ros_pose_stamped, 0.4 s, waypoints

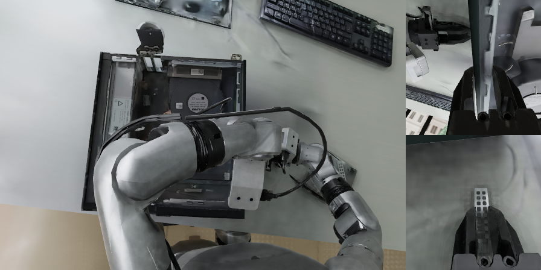R 270 -121 19, 26 88 -41, 96 -29 0, 13. L 244 -53 154, 13 -27 -95, 10 96 -26, 19. Camera 152 200 700, 19 -31 -93, -6 -95 30
right_pose: {position: {x: 0.2699, y: -0.1210, z: 0.0186}, orientation: {x: -0.673, y: -0.500, z: -0.436, w: 0.327}}
right_gripper: {position: 0.0133}
left_pose: {position: {x: 0.2440, y: -0.0530, z: 0.1539}, orientation: {x: 0.042, y: 0.987, z: -0.135, w: 0.071}}
left_gripper: {position: 0.0189}

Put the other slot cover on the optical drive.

right_pose: {position: {x: 0.2219, y: -0.2304, z: 0.0398}, orientation: {x: -0.762, y: -0.343, z: -0.499, w: 0.231}}
right_gripper: {position: 0.0064}
left_pose: {position: {x: 0.2436, y: -0.0590, z: 0.1451}, orientation: {x: 0.043, y: 0.989, z: -0.120, w: 0.072}}
left_gripper: {position: 0.0000}
